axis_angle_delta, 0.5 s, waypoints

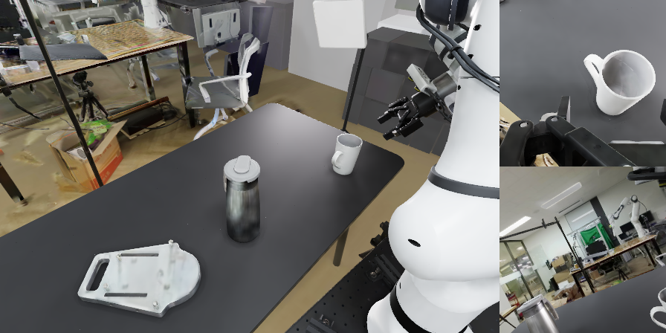R 355 -407 199, 51 47 -72, 69 -73 1, 88. Camera 5 398 687, 60 -49 -63, -63 -78 0

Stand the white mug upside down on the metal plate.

position: 0.7 -4.2 -4.0; rotation: 0.69 -0.64 -0.34 10.6; gripper: 8.7
